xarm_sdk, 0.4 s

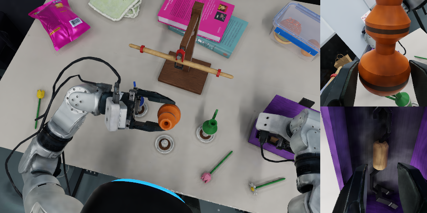R 329 -302 37, 7 -7 -100, 98 -20 8, 25. L 240 16 262, 4 -100 1, -81 -4 -58, 46. Camera 88 -9 693, 36 9 -93, 25 -97 0
right.set_servo_cartesian([328.8, -302.3, 37.5, 175.5, 3.4, 78.4])
right.set_gripper_position(255)
left.set_servo_cartesian([240.1, 15.6, 261.7, -88.7, -54.6, -178.7])
left.set_gripper_position(467)

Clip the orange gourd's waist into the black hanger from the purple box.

right.set_servo_cartesian([327.4, -301.7, 22.8, 175.8, 3.4, 78.6])
right.set_gripper_position(256)
left.set_servo_cartesian([240.2, 15.4, 261.9, -88.6, -54.6, -178.7])
left.set_gripper_position(327)
